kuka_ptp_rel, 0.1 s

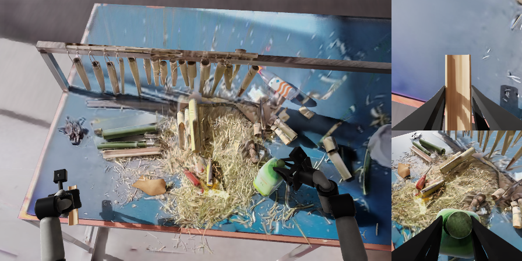R joints 14 61 32 -130 43 39 -51, 473 -259 218, 55 67 -51, 77 -64 -2, 37. L joints 10 47 32 -111 50 81 0, 401 480 66, 41 8 -91, 21 -98 1, 34. Camera 42 20 1220, 49 0 -87, 1 -100 0

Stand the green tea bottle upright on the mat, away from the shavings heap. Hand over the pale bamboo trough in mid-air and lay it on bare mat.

R: PTP_REL {A1 -0.22, A2 0.04, A3 -0.05, A4 0.00, A5 0.09, A6 0.15, A7 0.06}
R: GRIP(0.0)
L: PTP_REL {A1 -0.19, A2 -0.02, A3 0.29, A4 -0.19, A5 0.15, A6 0.47, A7 0.06}
L: GRIP(0.0)
